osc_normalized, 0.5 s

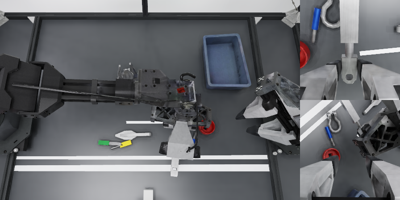R -48 -214 259, -10 60 -80, 63 66 42, 34. L -19 -90 91, -10 -3 -99, 12 99 -4, 20. Camera -130 -14 704, 29 1 -96, 0 -100 -1

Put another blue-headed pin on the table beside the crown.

[0.000, 0.000, 0.000, 0.000, 0.000, 0.000, -0.19, 0.036, -0.024, -0.116, -0.009, -0.021, -0.533, 1.00]
